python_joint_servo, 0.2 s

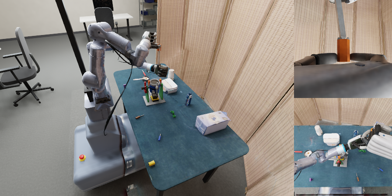R joints 148 -32 -102 -98 -92 102 -16, 409 -129 566, 86 0 -51, -2 100 -5, 20, tips -7 110 106, -24 131 133, -28 82 82, -48 88 81, -64 89 70. L joints -89 -90 -6 -62 83 59 -126, 403 -149 431, -61 -56 56, 70 -71 5, 23, tips -17 108 104, -2 130 135, 8 89 66, 27 85 67, 45 85 61. Camera 66 -923 873, 24 73 -65, 95 -32 -1
right.servo_j([2.578, -0.563, -1.773, -1.704, -1.597, 1.773, -0.286])
right.gripper.move(0.020)
right.move_thumb(-0.007, 0.110, 0.106)
right.move_index(-0.024, 0.131, 0.133)
right.move_middle(-0.028, 0.082, 0.082)
right.move_ring(-0.048, 0.088, 0.081)
right.move_little(-0.064, 0.089, 0.070)
left.servo_j([-1.545, -1.564, -0.097, -1.083, 1.454, 1.028, -2.197])
left.gripper.move(0.023)
left.move_thumb(-0.017, 0.108, 0.104)
left.move_index(-0.002, 0.130, 0.135)
left.move_middle(0.008, 0.089, 0.066)
left.move_ring(0.027, 0.085, 0.067)
left.move_little(0.045, 0.085, 0.061)

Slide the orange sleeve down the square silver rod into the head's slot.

right.servo_j([2.668, -0.604, -1.859, -1.643, -1.633, 1.744, -0.179])
right.gripper.move(0.000)
right.move_index(-0.024, 0.132, 0.133)
left.servo_j([-1.545, -1.566, -0.093, -1.080, 1.455, 1.028, -2.198])
left.gripper.move(0.000)
